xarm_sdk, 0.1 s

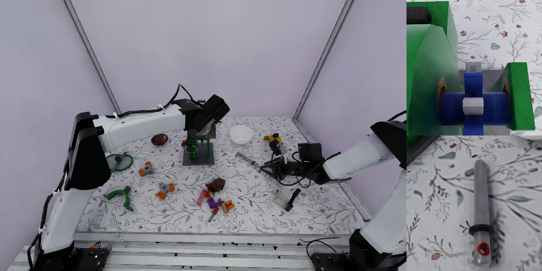R 343 -254 36, 49 68 -54, 67 -69 -27, 44. L 409 25 181, 69 3 -73, 3 -100 -1, 10. Camera -74 2 598, 74 3 -67, 2 -100 -2
right.set_servo_cartesian([343.4, -253.9, 35.9, -153.2, -52.8, 22.0])
right.set_gripper_position(393)
left.set_servo_cartesian([409.0, 24.9, 181.0, -179.4, -43.4, 1.5])
left.set_gripper_position(88)

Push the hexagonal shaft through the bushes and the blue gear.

right.set_servo_cartesian([361.1, -243.3, 29.7, -154.0, -54.2, 21.1])
right.set_gripper_position(402)
left.set_servo_cartesian([415.7, 23.0, 184.4, -180.1, -44.2, 2.6])
left.set_gripper_position(0)
